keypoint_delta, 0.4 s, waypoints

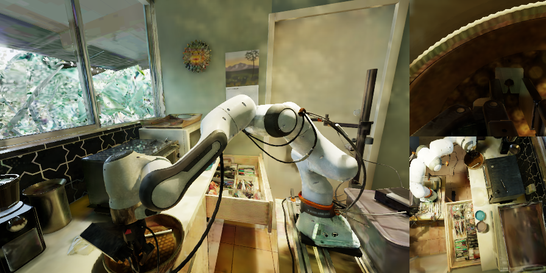R -215 473 399, 3 100 -1, -87 3 49, 20. Camera 495, -1 21 98, 100 4 0

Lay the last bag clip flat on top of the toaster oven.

R504381514478501537507498500
